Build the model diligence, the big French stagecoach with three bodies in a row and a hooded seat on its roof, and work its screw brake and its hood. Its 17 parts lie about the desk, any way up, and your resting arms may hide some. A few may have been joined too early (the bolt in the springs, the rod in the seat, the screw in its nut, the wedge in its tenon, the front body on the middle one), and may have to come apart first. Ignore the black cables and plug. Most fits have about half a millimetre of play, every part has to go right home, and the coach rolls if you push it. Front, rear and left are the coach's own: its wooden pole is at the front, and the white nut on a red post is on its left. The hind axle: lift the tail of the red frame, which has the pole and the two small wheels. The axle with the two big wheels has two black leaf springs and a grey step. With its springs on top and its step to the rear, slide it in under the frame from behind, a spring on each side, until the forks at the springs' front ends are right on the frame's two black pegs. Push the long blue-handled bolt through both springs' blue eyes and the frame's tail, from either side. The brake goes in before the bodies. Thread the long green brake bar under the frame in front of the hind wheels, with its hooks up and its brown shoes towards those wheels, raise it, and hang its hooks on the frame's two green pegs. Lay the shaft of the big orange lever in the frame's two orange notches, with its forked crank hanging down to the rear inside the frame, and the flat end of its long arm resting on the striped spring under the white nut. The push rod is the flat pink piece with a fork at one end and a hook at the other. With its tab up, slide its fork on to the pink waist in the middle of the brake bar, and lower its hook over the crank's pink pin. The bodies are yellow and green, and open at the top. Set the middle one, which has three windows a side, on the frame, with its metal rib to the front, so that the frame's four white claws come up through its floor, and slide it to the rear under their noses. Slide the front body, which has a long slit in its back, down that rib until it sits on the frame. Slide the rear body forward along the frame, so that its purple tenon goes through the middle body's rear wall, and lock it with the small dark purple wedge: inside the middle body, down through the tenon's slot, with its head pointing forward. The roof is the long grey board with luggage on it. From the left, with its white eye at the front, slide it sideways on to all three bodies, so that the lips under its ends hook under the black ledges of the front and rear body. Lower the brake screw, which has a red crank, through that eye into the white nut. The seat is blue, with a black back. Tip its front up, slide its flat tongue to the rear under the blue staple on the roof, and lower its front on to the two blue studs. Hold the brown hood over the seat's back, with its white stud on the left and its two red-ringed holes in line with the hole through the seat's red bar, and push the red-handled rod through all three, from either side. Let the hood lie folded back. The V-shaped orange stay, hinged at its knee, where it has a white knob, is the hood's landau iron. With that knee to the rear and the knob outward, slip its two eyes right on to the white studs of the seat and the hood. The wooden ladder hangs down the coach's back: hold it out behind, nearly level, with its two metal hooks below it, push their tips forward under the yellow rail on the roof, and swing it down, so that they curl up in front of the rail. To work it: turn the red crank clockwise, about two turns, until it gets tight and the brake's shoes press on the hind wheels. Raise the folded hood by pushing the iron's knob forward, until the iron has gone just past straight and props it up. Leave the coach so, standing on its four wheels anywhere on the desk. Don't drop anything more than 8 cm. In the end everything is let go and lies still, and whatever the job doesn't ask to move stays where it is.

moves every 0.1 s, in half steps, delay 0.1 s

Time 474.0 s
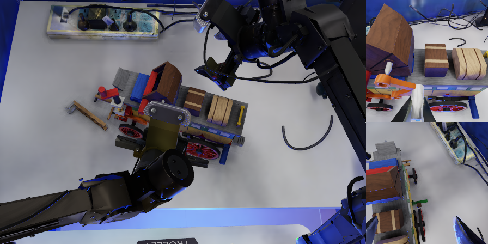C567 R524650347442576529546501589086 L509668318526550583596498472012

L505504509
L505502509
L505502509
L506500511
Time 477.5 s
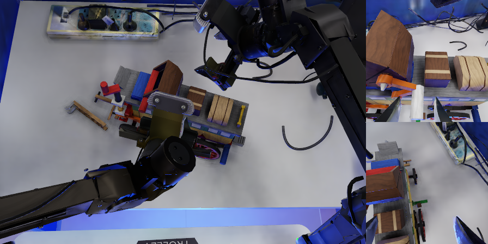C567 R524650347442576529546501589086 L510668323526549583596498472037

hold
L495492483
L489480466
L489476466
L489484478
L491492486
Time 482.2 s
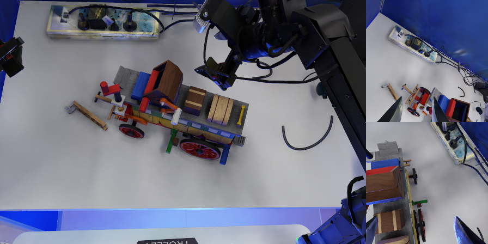C567 R524650347442576529546501589086 L442628332517559579579444525033

L479530507473486473500
L489540512468488472500
L502556520465488475500
L508564525464488478500
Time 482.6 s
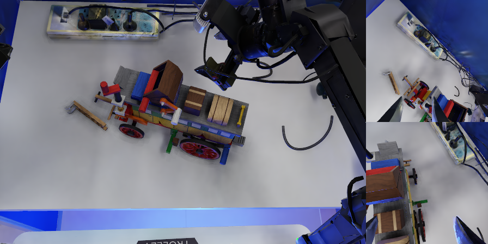C567 R524650347442576529546501589086 L437635335518570569566440545033

L515570527465490482500
L520572525466492486500
L519554519476494489500
L522554516477496493500
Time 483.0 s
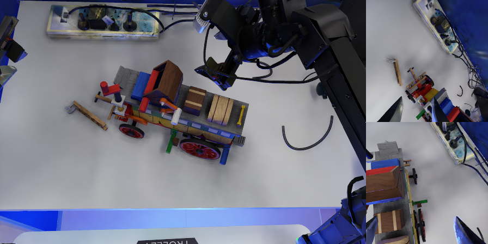C567 R524650347442576529546501589086 L439648340520582554558446561033

L526562515475496495500
L526570515472496496500
L526572511472496498500
L530574507473496500500
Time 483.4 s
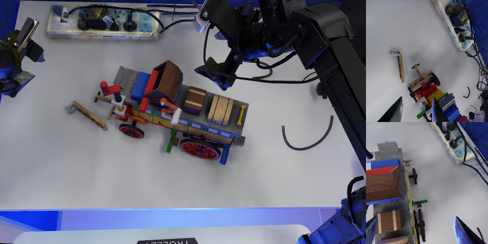C567 R524650347442576529546501589086 L444660343520589541555456571033

L532576507473498502500
L520552502482498502500
L520552498482498503500
L529560497480498504500
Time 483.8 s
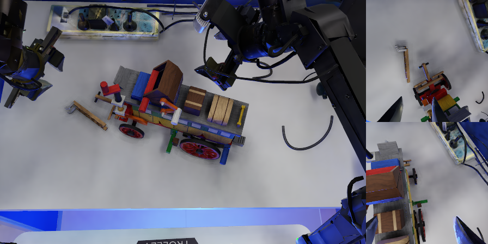C567 R524650347442576529546501589086 L448670344517594530556465576033

L534576496475500506500
L522552495482500503500
L520550491485500507500
L526560488482500510500
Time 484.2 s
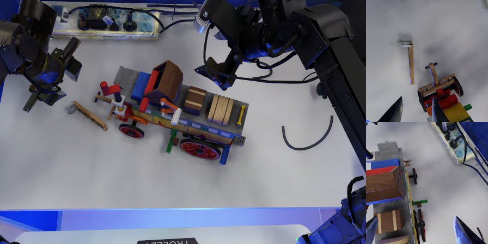C567 R524650347442576529546501589086 L453681344512597519557477579033

L531572486478502511500
L522552489483500507500
L517542488487500506500
L515540487489500506500
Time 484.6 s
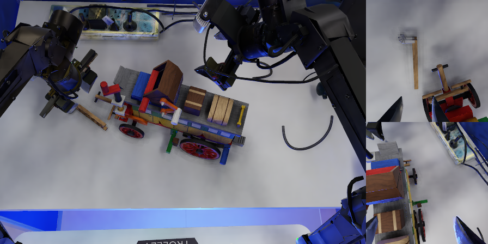C567 R524650347442576529546501589086 L457691342506599509558489580033

L517540486489502506500
L513534488489502506500
L510528491491500505500
L507522489493500504500
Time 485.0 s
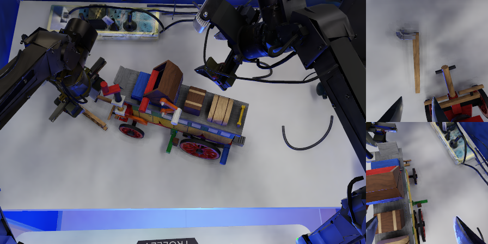C567 R524650347442576529546501589086 L460697340502600504560495580033

L508518491493500504500
L508520491493500504500
L507520489492500502500
L505518488492500502500
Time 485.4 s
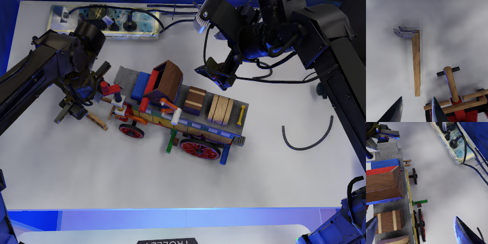C567 R524650347442576529546501589086 L461699340500600502560498580033

L503514491494500502500
L501512491
L501508491
L501508491
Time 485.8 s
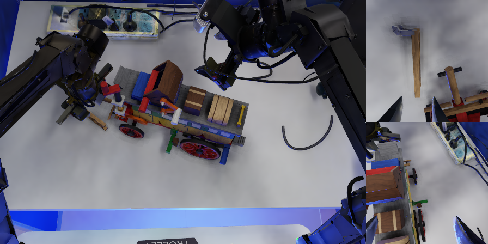C567 R524650347442576529546501589086 L461700340499600501560500580033

L500506492
L500506494
L500506494
L500504494
L501502496
hold
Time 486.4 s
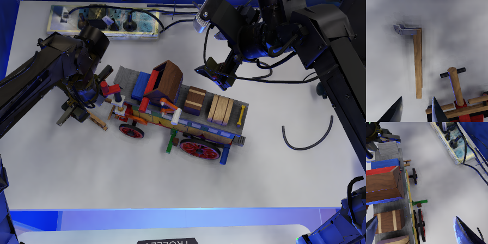C567 R524650347442576529546501589086 L461701339499600500560501580033

hold
hold
L499514498
L499530498
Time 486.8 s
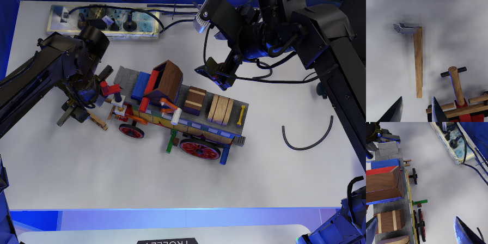C567 R524650347442576529546501589086 L461702338499600499560501580033

L501522502
L502520508503500497500
L502520508
L502522506
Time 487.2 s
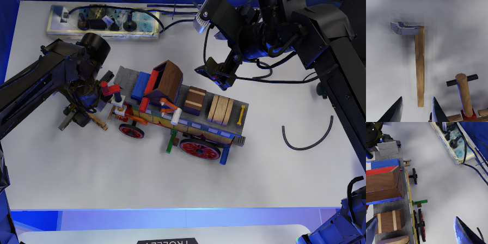C567 R524650347442576529546501589086 L461707338499600499560501580033

L502512506
L500510506
L499512504
L499516504
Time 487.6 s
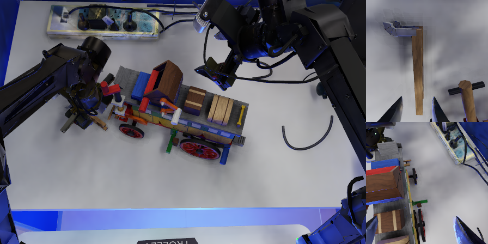C567 R524650347442576529546501589086 L461710338500600499560501580033

L502516506
L502514506
L501508504
L499502504
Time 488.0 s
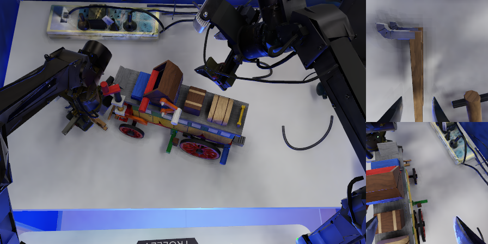C567 R524650347442576529546501589086 L462712338500600499560501580033

L499500504
L501500504
L501500504
L499500504
hold
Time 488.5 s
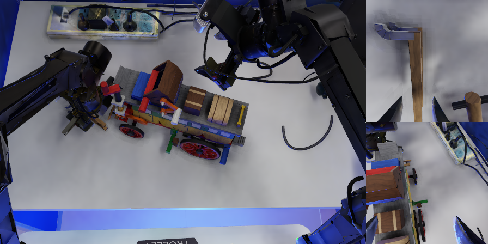C567 R524650347442576529546501589086 L462712338500600499560501580033

hold
L501500502502500499467
L501500502502500499467
L500498500502500499482
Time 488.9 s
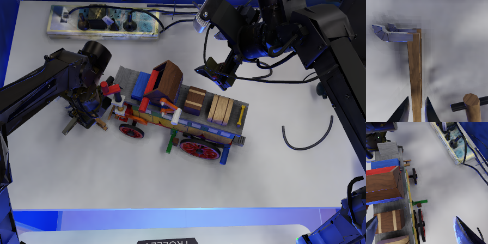C567 R524650347442576529546501589086 L462713338500600500560500580007

L500498500500500500493
L500498500500500500493
L500498500500500500493
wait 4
R500500500500500500462 L492472494
R500500500500500500462 L481446487
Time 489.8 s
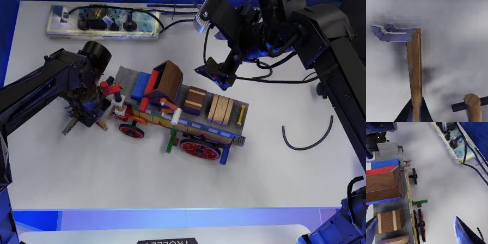C567 R524650347442576529546501589072 L461711338500600500560500580008

R500500500500500500476 L468432485501498504493
R500500500500500500494 L460436485502494506493
L467460489500496506493
L462460493501494510493
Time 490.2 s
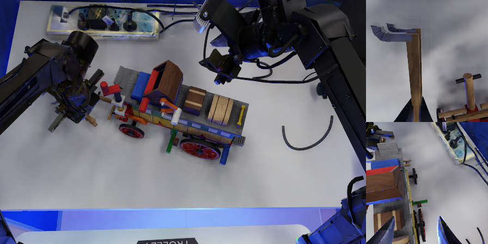C567 R524650347442576529546501589048 L455699336499600501557500582008

L453454492502490514493
L445442490503486518493
L460464494502490514493
L463464489502492514493
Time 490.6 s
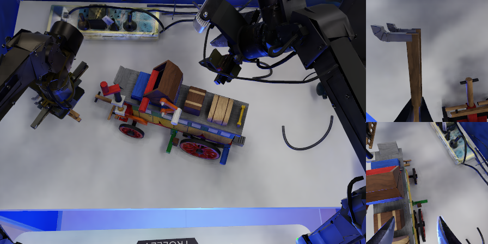C567 R524650347442576529546501589048 L448690335491600503552502585008

L458452486503492516493
L451436484506490519493
L463460489504492513493
L470462484505494515493
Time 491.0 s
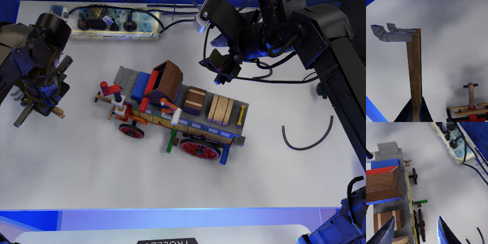C567 R524650347442576529546501589048 L441681332483598505548504588008

L469450480505496517493
L461432477509496520493
L474456483507496515493
L486456483509502516493
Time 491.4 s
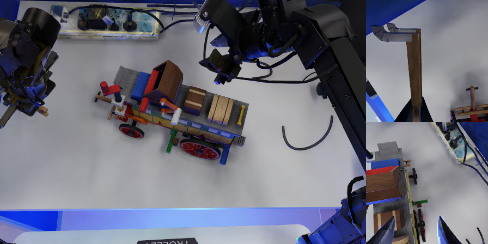C567 R524650347442576529546501589048 L436671329475596509546504589008

L496444480512508519493
L496434480517510520493
L512438484519514519493
L532444488522522518493
